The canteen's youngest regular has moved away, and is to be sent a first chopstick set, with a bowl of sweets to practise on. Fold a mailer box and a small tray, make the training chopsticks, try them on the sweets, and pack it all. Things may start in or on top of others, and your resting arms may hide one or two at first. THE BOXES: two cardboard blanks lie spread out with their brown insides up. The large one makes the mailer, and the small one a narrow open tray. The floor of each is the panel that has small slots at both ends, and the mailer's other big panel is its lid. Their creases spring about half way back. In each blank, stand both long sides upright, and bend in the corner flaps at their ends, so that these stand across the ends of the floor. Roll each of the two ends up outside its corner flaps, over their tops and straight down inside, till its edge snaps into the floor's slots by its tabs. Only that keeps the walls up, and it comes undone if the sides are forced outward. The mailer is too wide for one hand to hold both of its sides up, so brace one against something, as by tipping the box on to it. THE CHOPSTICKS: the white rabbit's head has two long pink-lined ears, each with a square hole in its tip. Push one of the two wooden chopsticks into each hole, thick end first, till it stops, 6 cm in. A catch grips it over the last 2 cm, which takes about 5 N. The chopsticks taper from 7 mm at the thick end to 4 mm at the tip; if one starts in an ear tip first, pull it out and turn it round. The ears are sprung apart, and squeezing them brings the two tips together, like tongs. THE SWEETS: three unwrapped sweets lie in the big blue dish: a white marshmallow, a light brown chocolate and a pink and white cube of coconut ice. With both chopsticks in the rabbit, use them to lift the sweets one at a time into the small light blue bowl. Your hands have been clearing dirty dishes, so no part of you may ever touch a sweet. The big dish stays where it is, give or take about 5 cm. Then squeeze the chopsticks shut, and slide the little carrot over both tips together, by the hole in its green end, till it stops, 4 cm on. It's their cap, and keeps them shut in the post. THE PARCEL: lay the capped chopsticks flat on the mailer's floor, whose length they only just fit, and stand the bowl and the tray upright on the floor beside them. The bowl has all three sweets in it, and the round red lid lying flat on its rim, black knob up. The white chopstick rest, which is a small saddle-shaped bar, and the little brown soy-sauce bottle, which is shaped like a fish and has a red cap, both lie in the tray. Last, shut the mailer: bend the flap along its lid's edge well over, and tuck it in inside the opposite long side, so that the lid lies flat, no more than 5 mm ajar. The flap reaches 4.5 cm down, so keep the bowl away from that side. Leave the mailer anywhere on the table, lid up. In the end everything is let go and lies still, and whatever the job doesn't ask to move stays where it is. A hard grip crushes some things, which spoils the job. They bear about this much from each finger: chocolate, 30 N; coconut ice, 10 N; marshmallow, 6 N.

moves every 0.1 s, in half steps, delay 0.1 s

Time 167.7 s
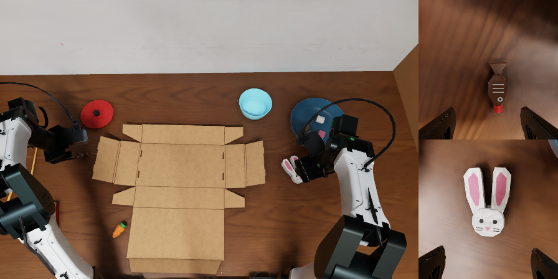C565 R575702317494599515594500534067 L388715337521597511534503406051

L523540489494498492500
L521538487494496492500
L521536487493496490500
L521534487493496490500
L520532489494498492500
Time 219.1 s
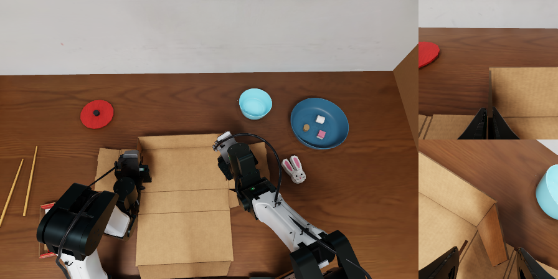C565 R517701335485566574581466547045 L441710335497523597600501503003

R441476528470424459505
R445480527470426459500
R445478530470428462500
R445476530470428462500
R445478530470430462500
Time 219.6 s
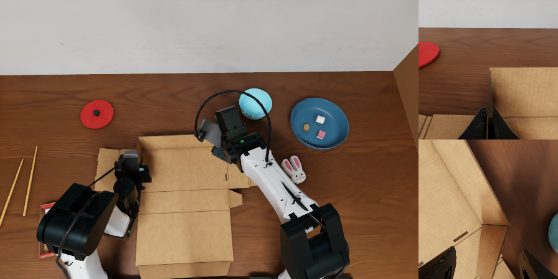C565 R512698340489589544543464583049 L441710335497523597600501503003

R445482530470430462500
R445486527470430462500
R458490523483448477500
R468494516496468496500
R479492501499482504500
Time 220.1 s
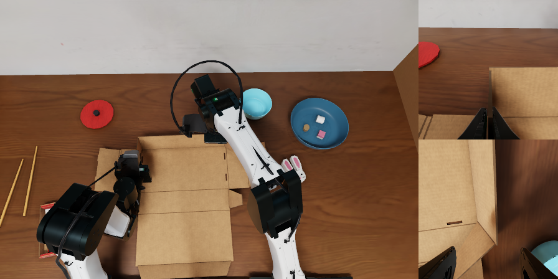C565 R506697346503598521502479598049 L441710335497523597600500503003

R480492494497488506500
R479494493496490507500
R479496493496492507500
R479498493496494510500
R480500492494494509500
